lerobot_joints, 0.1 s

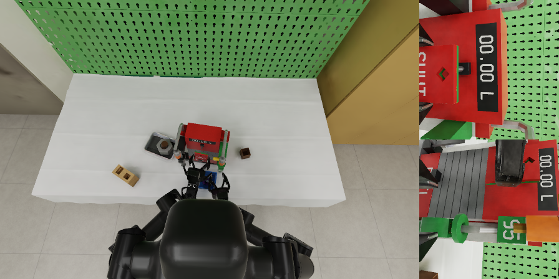R joints 4 -37 60 -118 -20 -2 -55, 364 -51 161, 98 16 -15, 16 -99 1, 51. L joints 9 23 -38 -134 18 30 39, 428 34 250, 97 -18 -15, -19 -98 0, 64. Camera 70 -6 1249, 42 0 -91, 5 -100 2
{"right_j1.pos": 4.4, "right_j2.pos": -37.0, "right_j3.pos": 60.0, "right_j4.pos": -118.3, "right_j5.pos": -19.9, "right_j6.pos": -1.8, "right_j7.pos": -54.8, "right_grip.pos": 49, "left_j1.pos": 8.7, "left_j2.pos": 23.3, "left_j3.pos": -38.5, "left_j4.pos": -133.9, "left_j5.pos": 18.3, "left_j6.pos": 29.6, "left_j7.pos": 39.4, "left_grip.pos": 61}

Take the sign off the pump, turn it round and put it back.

{"right_j1.pos": 2.7, "right_j2.pos": -41.4, "right_j3.pos": 61.3, "right_j4.pos": -120.3, "right_j5.pos": -20.9, "right_j6.pos": -3.1, "right_j7.pos": -46.8, "right_grip.pos": 56, "left_j1.pos": 11.3, "left_j2.pos": 32.4, "left_j3.pos": -34.8, "left_j4.pos": -136.0, "left_j5.pos": 22.2, "left_j6.pos": 25.8, "left_j7.pos": 30.7, "left_grip.pos": 22}
